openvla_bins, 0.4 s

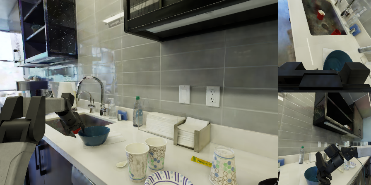R -325 226 826, -2 60 80, 80 -46 37, 43. Camera 370, -1 -99 -10

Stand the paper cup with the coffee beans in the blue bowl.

117 88 112 131 139 133 149
